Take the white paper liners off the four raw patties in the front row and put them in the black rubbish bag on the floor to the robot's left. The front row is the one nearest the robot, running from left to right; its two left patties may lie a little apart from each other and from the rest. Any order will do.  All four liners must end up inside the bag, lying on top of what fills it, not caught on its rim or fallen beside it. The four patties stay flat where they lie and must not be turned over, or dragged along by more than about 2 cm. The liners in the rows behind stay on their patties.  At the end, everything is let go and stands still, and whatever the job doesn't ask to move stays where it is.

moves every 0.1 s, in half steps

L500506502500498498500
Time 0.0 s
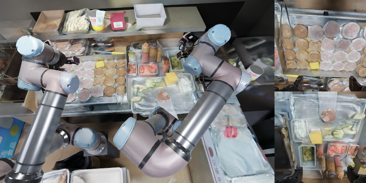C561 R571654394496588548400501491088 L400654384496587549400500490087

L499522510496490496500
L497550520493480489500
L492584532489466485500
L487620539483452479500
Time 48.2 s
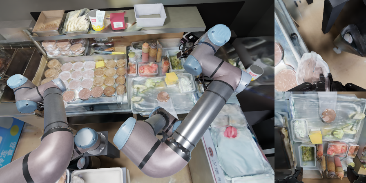C561 R570654394496588548400501491088 L352715342500600500457500410010

hold
hold
hold
hold
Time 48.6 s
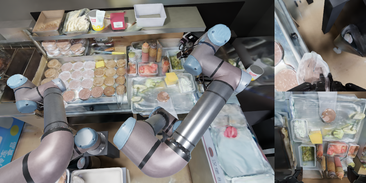C561 R570654394496588548400501491088 L352715342500600500457500410010

hold
hold
hold
hold
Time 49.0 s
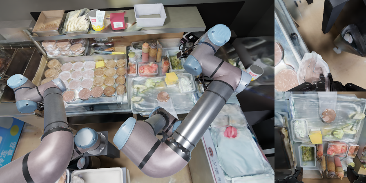C561 R570654394496588548400501491088 L352715342500600500457500410010

hold
hold
hold
hold
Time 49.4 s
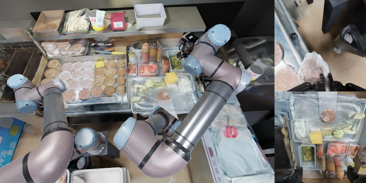C561 R570654394496588548400501491088 L352715342500600500457500410009

hold
hold
hold
hold
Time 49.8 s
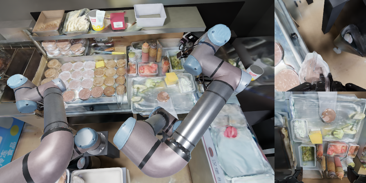C561 R570654394496588548400501491088 L352716342500600500457500410009

hold
hold
hold
hold
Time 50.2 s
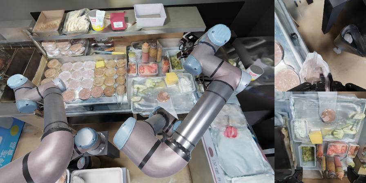C561 R570654394496588548400501491088 L352716342500600500457500410009

hold
hold
hold
hold
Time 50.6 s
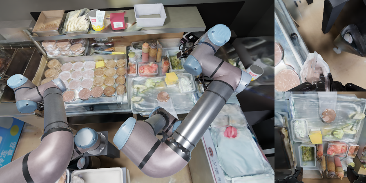C561 R570654394496588548400501491088 L352716342500600500457500410009

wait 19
L498504500
L488518497500504502491
L474538494498508502491
L459564489498514502491
L443590482496520502491
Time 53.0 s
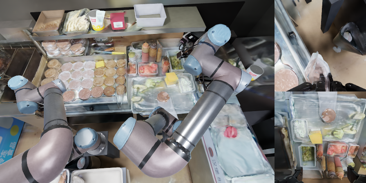C561 R570654394496588548400501491088 L350719342500600500454499411009

L430618471494526502491
L419642454492530501491
L414664436490536499491
L414682414490540499491
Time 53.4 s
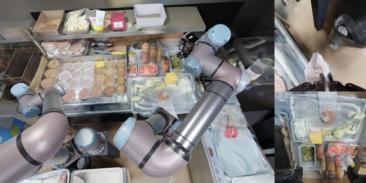C561 R570654394496588548400501491088 L340735338499600497444497417009

L421696390488542497491
L433706365488546497491
L451710342488548495491
L469660372490538495491
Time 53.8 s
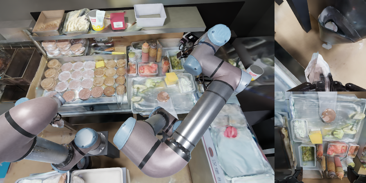C561 R570654394496588548400501491088 L332756326499600493431494428009

L486656359490538495491
L504652346490540493491
L522658327489542491491
L543660310489546489491
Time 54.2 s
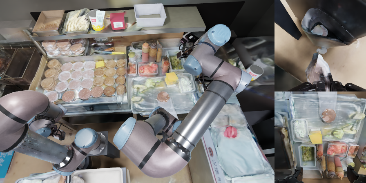C561 R570654394496588548400501491088 L330776308499599489420493440009

L563650306489546487491
L581636309489546485491
L594616320491544485491
L601598337491542485491
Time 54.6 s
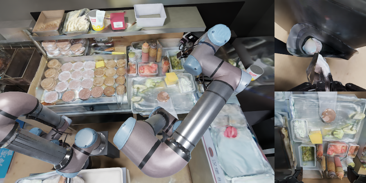C561 R570654394496588548400501491088 L339795282502599484409495459009

L604578355493538485491
L599562374495534486491
L589546396495528488491
L576534419497522490491
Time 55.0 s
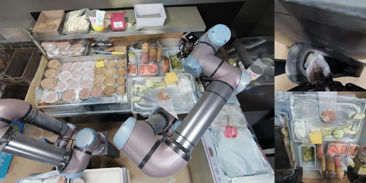C561 R570654394496588548400501491088 L349803268505598481404499472009

L556522444499516492491
L537514464498510496491
L521508479500506498491
L513504489
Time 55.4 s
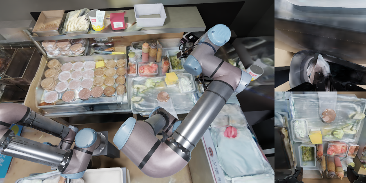C561 R570654394496588548400501491088 L355806261506598480402502478009

L506502494
L504500496
hold
hold
